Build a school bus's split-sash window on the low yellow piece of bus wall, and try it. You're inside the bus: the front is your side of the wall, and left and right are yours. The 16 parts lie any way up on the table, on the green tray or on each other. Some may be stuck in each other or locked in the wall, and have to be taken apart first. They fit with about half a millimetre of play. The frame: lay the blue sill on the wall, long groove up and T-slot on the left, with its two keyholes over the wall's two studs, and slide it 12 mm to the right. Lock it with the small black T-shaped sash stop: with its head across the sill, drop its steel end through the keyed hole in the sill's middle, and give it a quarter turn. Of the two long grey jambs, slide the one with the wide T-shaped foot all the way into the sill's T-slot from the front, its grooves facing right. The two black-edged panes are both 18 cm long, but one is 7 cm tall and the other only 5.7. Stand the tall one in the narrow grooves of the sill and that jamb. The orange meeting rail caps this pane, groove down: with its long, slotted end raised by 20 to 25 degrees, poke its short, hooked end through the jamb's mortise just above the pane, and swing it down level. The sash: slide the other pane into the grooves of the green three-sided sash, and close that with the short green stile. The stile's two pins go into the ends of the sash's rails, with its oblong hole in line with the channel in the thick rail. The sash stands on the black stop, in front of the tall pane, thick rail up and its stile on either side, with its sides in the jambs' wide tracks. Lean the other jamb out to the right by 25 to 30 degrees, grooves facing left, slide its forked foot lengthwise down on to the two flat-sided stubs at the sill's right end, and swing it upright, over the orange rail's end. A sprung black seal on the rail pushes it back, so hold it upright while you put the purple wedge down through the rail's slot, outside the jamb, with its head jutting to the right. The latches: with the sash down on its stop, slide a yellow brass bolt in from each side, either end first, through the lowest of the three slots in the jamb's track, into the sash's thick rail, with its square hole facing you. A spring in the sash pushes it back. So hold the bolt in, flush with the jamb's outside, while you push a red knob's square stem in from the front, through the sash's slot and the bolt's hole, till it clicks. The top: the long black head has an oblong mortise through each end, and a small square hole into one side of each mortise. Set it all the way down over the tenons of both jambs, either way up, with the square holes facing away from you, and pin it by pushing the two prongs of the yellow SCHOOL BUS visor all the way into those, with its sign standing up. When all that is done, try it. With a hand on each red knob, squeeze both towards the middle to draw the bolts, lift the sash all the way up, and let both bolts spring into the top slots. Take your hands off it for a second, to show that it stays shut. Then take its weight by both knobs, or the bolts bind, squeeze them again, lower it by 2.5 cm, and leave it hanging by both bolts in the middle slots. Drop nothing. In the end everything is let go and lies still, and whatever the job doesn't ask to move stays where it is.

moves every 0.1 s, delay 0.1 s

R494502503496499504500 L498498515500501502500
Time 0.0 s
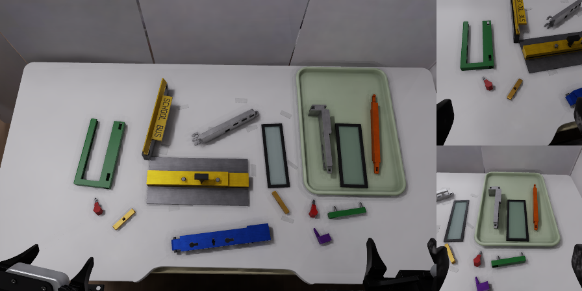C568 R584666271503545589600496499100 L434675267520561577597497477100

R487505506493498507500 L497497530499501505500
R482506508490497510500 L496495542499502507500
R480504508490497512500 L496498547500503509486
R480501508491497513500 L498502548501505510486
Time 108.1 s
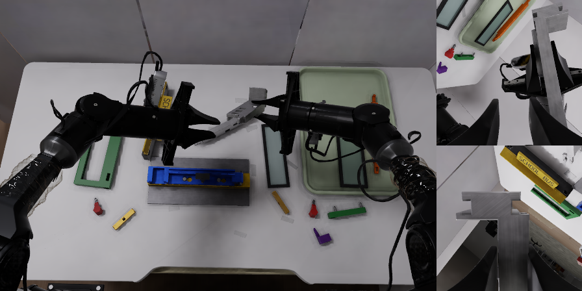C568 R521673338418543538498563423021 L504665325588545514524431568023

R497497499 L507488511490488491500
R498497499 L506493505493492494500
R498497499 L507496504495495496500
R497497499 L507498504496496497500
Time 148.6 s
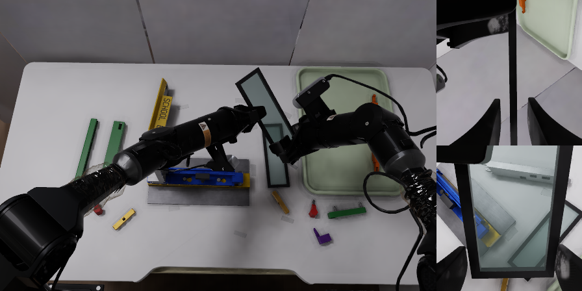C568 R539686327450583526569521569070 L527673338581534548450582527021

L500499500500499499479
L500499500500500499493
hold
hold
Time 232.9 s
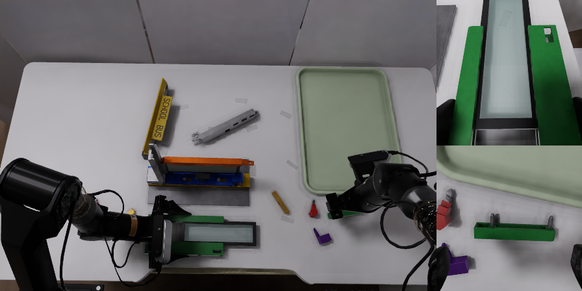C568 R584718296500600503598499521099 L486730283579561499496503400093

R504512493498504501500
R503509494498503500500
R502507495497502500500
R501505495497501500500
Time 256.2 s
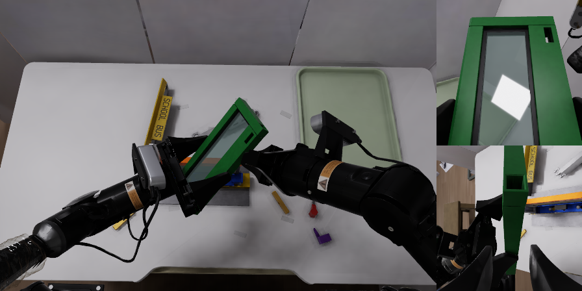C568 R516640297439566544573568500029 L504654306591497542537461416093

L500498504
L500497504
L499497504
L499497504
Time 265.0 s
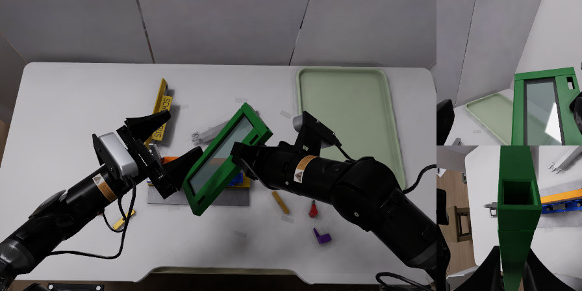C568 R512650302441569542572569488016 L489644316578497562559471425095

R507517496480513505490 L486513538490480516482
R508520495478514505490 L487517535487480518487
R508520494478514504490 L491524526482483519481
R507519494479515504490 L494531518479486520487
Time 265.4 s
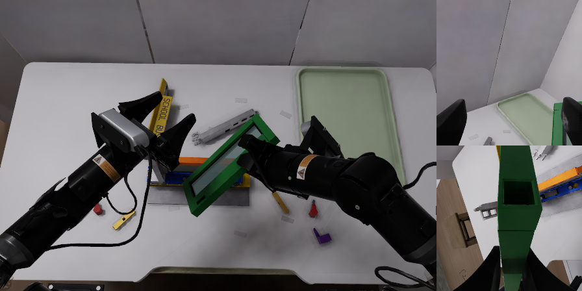C568 R515655300444574536565567463016 L486641326564511576576476440072

R507519494479515504490 L497536507476490520482
R507519493479515504490 L500539499475493520487
R506519493478515504490 L501539490474496520482
R505519492478515504490 L502540484474498520488
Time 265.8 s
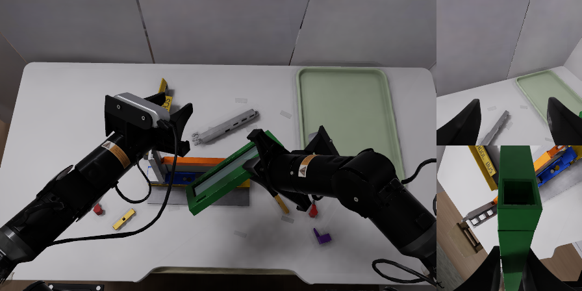C568 R517660299447579530554559440016 L486646327554536576584478451048

R504518492478516504490 L502539477474499520481
R504518492478516504490 L501539473474500520486
R503518493478516503490 L497538470475500520491
R502519494478516503490 L493538467475499521500
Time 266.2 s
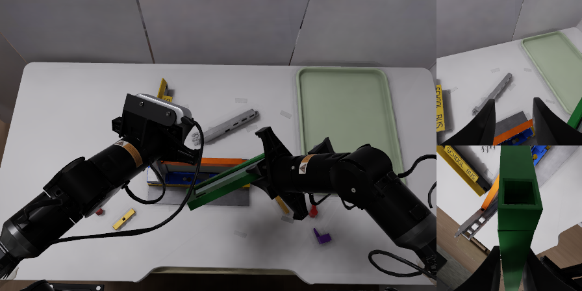C568 R519664298448583523539546420016 L488652320546561565587481455028

R500520495478516503490 L490537471479498520500
R499520496478516503490 L488536476483497518500
R497522498478516503490 L489529485488497513500
R494523500478516503490 L490521492493498510500
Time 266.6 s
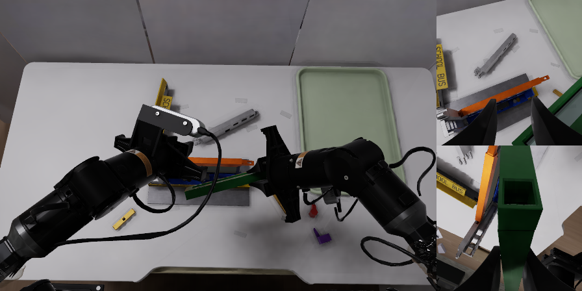C568 R518669299449585516524532408016 L487658312538575554590485458027

R489528506479515502490 L491516497495498508500
R484532512480514502490 L492514498496498507500
R485525512485511502490 L492514498496499507500
R484521515490509502490 L492515498496499507500
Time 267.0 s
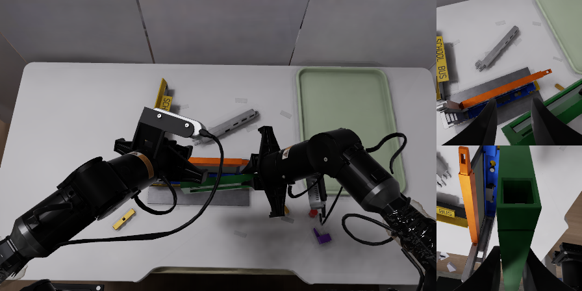C568 R515680302451587505508510401016 L487659311537577553590485459027

R483519516493506502490 L492515498497499507500
R483518516495505502490 L492515498496499507500
R484516513495504502490 L492515498496499507500
R488511509496503502490 L492515498496499507500
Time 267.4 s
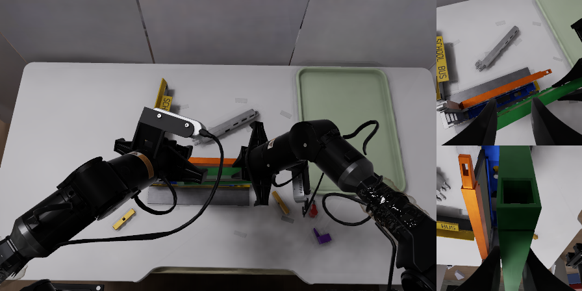C568 R511687308452588503502505400016 L487659311537577553590485459027

R489509506497502502490 L492515498496499507500
R490507504498501502490 L492515498497499507500
R490506503 L492515498497499507500
R491505502 L492513498497499506500
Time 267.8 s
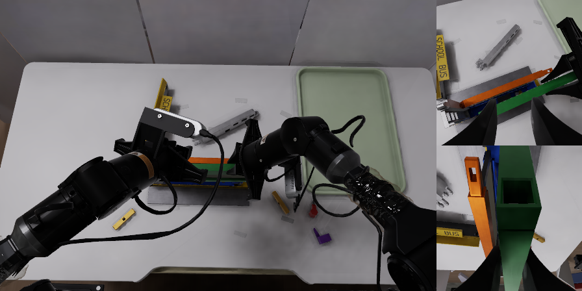C568 R509691310452588503500503400016 L487660311535577553590486459027

R491504502 L493512498497499506500
R492504502 L493512498497499506500
R492504502 L494511498497499505500
R493502500 L494510498498499505500
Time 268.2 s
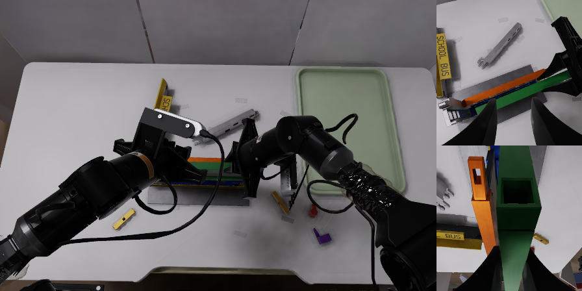C568 R508693312452588503499503400016 L486660311535578552590487460027

R494500499 L495510498498499505500
R495498497 L495510498498499505500
R495497497 L494510498497499504500
R495497497 L494510499497499504500
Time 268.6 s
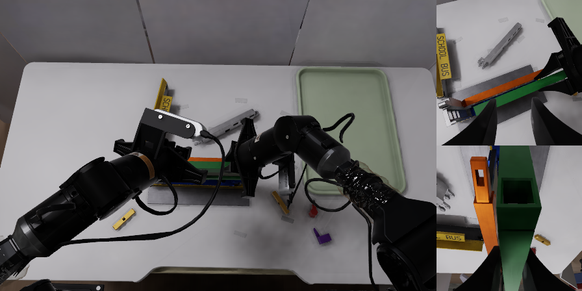C568 R507694312452588503499503400016 L487660311535578552591487460027

R496497497 L494510499497499505500
R496497497 L494510499498499505500
R496498497 L494510499498499504500
R496498497 L494510499498499504500
R496497497 L494510499498499504500
R496497497 L494510499498499504500
R496497497 L494509499498499504500
R496498497 L494509499498499504500
R496498497 L495509499498499504500
R497498497 L495509499498499504500
R498498497 L495509499498499504500
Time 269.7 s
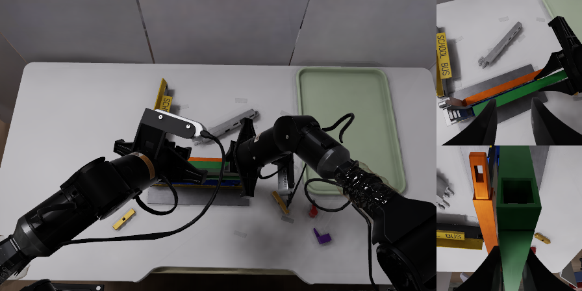C568 R507693312451587503499503400016 L486660311534578552591487460027

R498498497 L495509498498499504500
R498499497 L495508498498500504500
R498498497 L496507498498500503500
R498498497 L497506499
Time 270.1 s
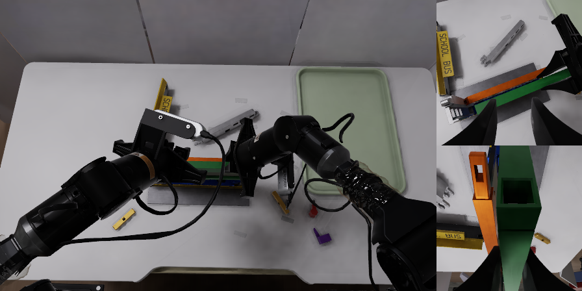C568 R507693312451587503499503400016 L486661311533579552591488460027

R498498497 L497506499
R498499497 L497506499
R498499497 L497505499
R498499498 L497505499
R498499498 L497506499
R499499498 L497506499
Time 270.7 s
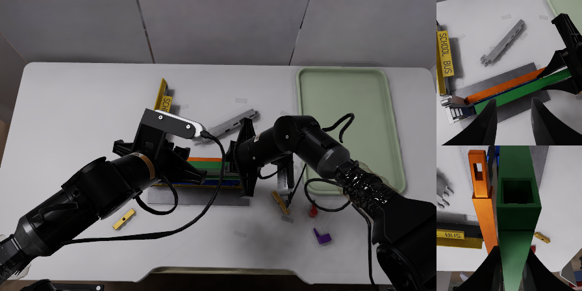C568 R507693312451587503499503400016 L486661311533579552591489460027

R499499498 L497506499
R499499498 L497506499
R499499498 L497506499
R499499498 L498505499
R499499498 L499503499
R499500498
hold
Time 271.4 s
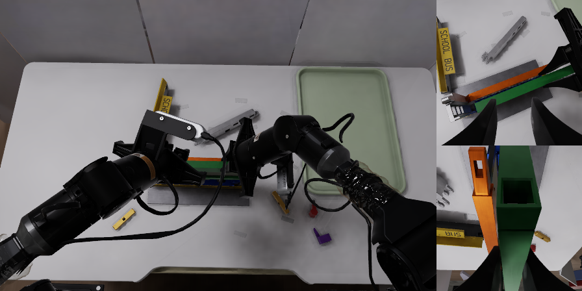C568 R506693312450587503499503400016 L485662311531580551591490460027

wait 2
R499502500499500500490
R499504501
R498505503
R498505504499500500490
R497505505
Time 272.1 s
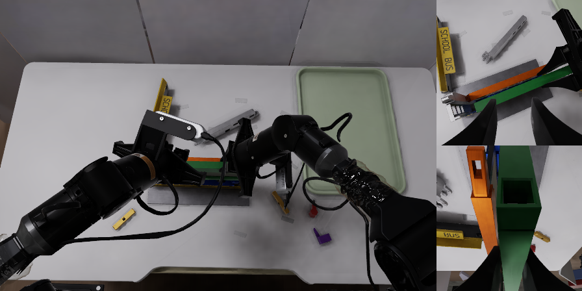C568 R505694313450587502499502400016 L485663311531580551591490460027

R497505504
R498503503
R499501502
hold
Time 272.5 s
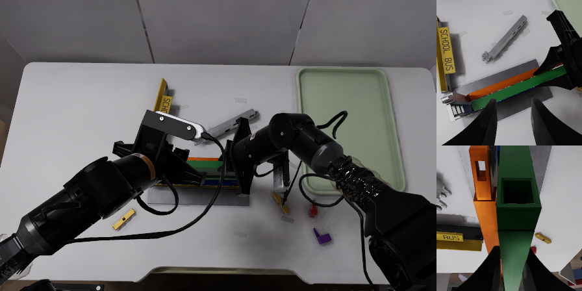C568 R505696314450587501499501400016 L485663311531580551591490460027

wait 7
R499500500
R497500501
R496500501
R496500500
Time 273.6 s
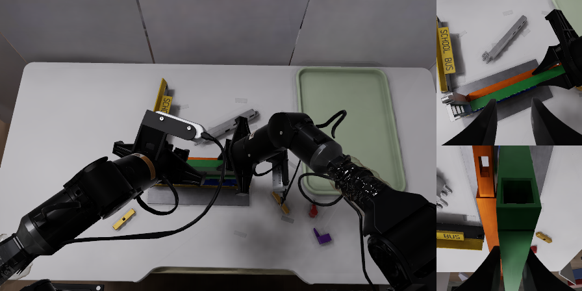C568 R504695314450587501500501400016 L485663311531580551591490460027

R497500500
hold
hold
hold
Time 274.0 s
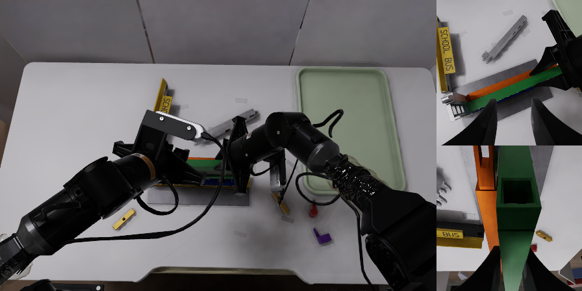C568 R503695314450587501500501400016 L485663311531580551591490460027

hold
hold
hold
hold
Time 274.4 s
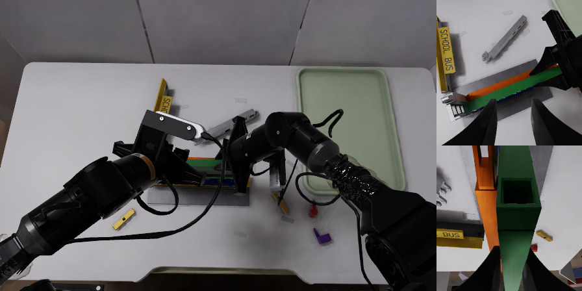C568 R503695314450587501499501400016 L485663311531580551591490460027

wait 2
R499500500
R497501500
R495501500
R494501500
R493501501
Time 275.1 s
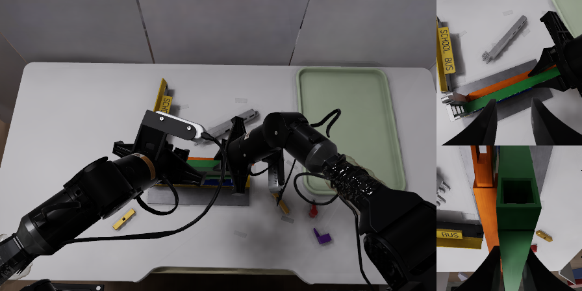C568 R502696314450587501500501400016 L485663311531580551591490460027

R493500500
R495502500
R497503500
R498503500
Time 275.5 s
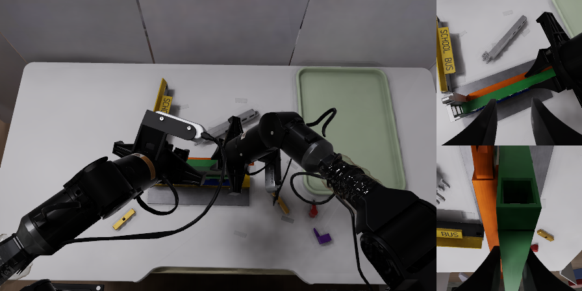C568 R501696314451587501499501400016 L485663311531580551591490460027

R498502500
R499501500
R499501499
hold
R499501500500500500514
R499501500500500500513
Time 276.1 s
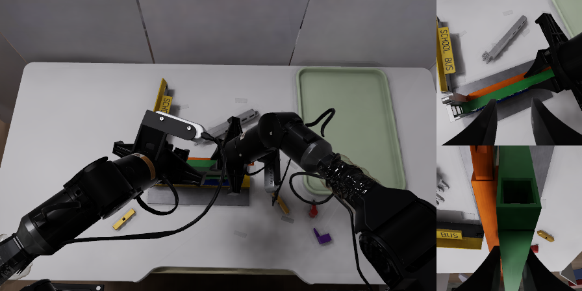C568 R500696314451587501499501400018 L485663311531580551591490460027

R499501500500500500509
R501503498
R501504498
R501504498
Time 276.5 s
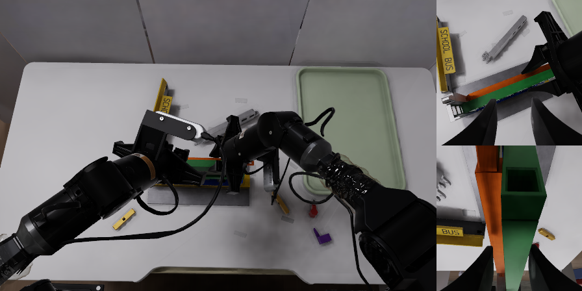C568 R500695315450587501500501400027 L485663311531580551591490460027

R501504498
R502504498
R502504498
R502504499
R502504499
R502504499
R502504498
R502504498
R502504499
R502503499
R502503499
R502503499
R502504499
R508495498
R514485498
R518477497
R521472497
R522468505502498503500
R522466514505496507500
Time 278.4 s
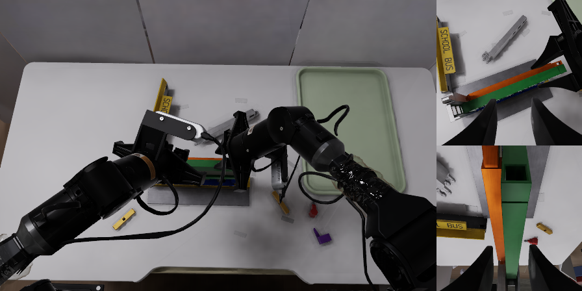C568 R505687315449586502498501400027 L485663311531580551591490460027

R517472514506496507500
R514472518509494509500
R513472522512493511500
R515469527516493512500 L499508512499503507500
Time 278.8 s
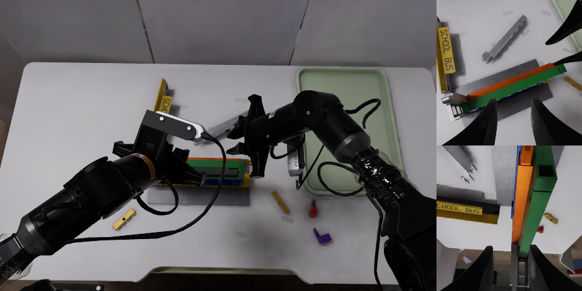C568 R510679322441580507502511401027 L485663311531580551591490460027

R517468529518494513500 L499517524498507514500
R516470526517495510500 L502519535498510515500
R514473523516496509500 L505516538498510512500
R513475521515496507500 L508512539498510509500
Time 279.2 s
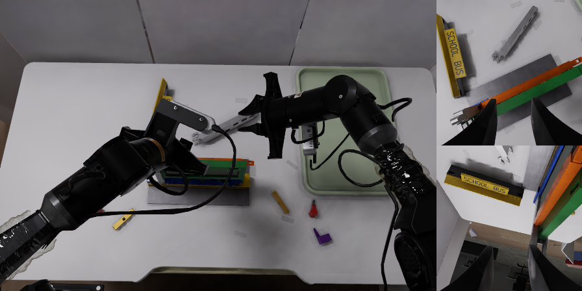C568 R516671331432571518504528404027 L485669320522586546588503452027

R514476520516497506500 L507514539498510507500
R515476520516498506500 L505517538497511507500
R515477519516498505500 L503519537497511506500
R513479516514499504500 L502522534496511506500
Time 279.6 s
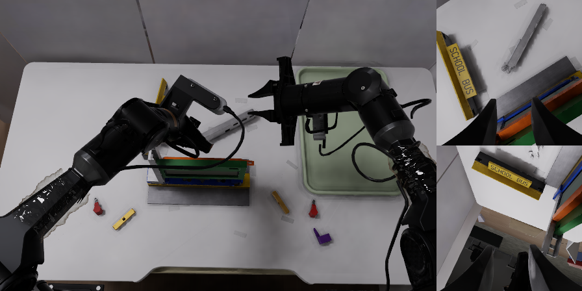C568 R520665337427563526505542409027 L487676334519590540581509442027

R511480514512499503500 L502524532495511505500
R510482512511500503500 L501525531495511504500
R508486509508500502500 L502528528494512503500
R505490505505500501500 L503530525494513503500
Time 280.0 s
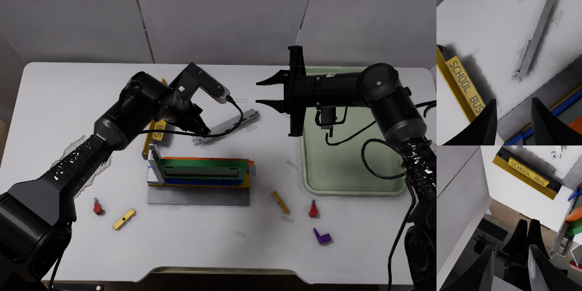C568 R523661341425558531504551414027 L487686344518593532573509432027

R503493503503500501500 L504531523494513503500
R502494501 L508533519494514502500
R501495501 L513534515494514501500
R501495501 L516534511494514500500
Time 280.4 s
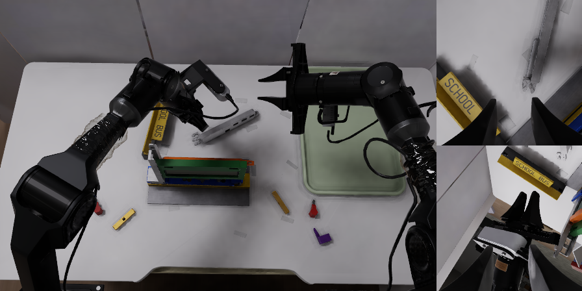C568 R524661341425557532503552415027 L488700352518596522562506422027

R501495501 L521531506496512499500
R501495501 L523526502497510498500
R501496500 L524520499499508498500
R501496500 L524514499500506498500
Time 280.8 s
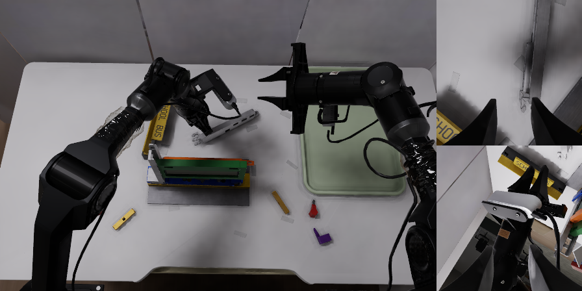C568 R524661342425557532503552415027 L493711353519597513552501415027

R501496500 L521508500501505498500
R502496500 L519503500501503498500
R502496500 L517501500502502497500
R501497500 L516500499502502497500
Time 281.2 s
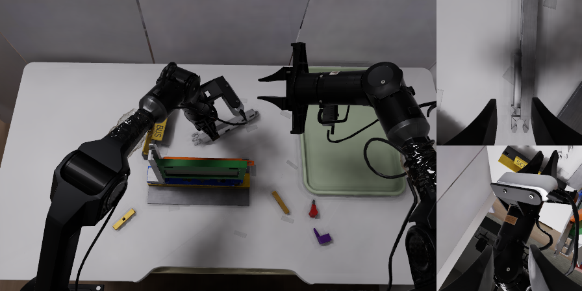C568 R524660342425557532503552415027 L497715352520597512549501413027

R501497500 L516500499502501497500
R501497500 L515501499
R501497500 L514500499
R501496500 L514500499502501498500
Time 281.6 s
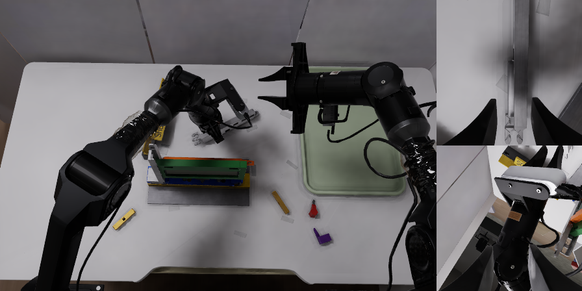C568 R524660342424557532503552415027 L500717351521597512547500412027

R501497500 L513498500502501498500
R501497500 L511496501502500498500
R501497500 L508495502
R501497500 L507494502
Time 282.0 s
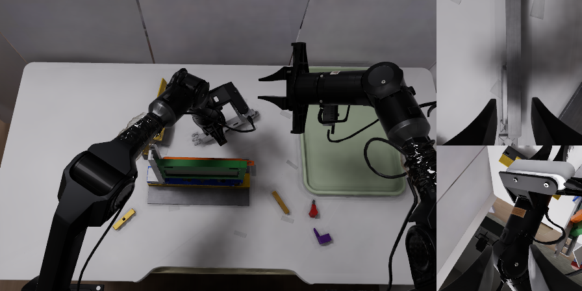C568 R524660342424557532503553415027 L502718350521597512547501412027

R501497500 L506494502
R501497500 L506494502
R501497500 L506494502
R501497500 L506494502
R500497500 L506495502
R500498500 L506494502
L505495502
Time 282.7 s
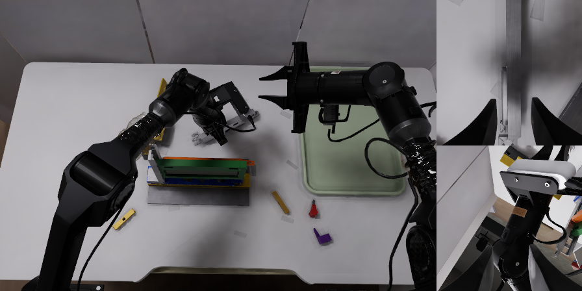C568 R524660342424557533503553415027 L502718351521597512547501412027

L505495501
L505496501
L505496501
L505496501
L505496501
L504496501
L504496501
L502497501
L502497501
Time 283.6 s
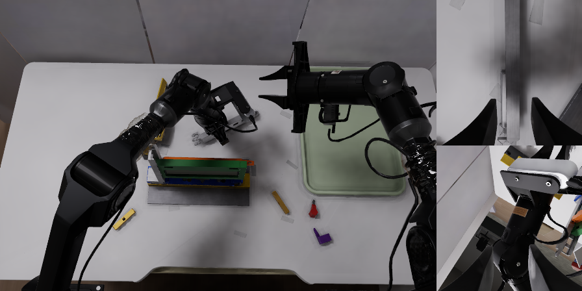C568 R524660342424557533503553416027 L503717351522597513547501412027

L501497501
L501497501
L501497501
L501497501
L501497501
L501497501
L501497500
L501498500
L501498500
L501498500
L501498500
L501498500
L503504501
L504511501
L505516502
L505520502
L505522502
L505519502
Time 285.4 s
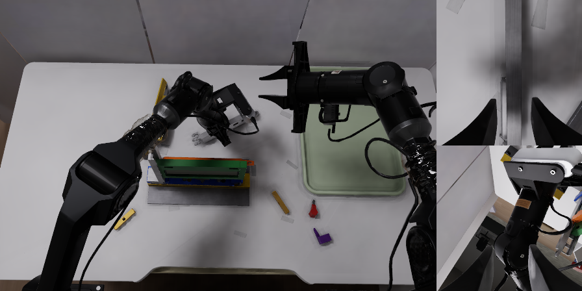C568 R524660342424557533503553416027 L504723352522597513547501412027

L504514502
L503511501
L503510501
L502510501
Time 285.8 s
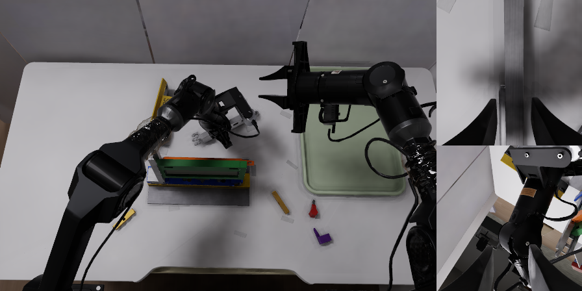C568 R524660342424557533503553416027 L505727352522597513547501412027

L502511500
L501508500
L501505500
L501500499
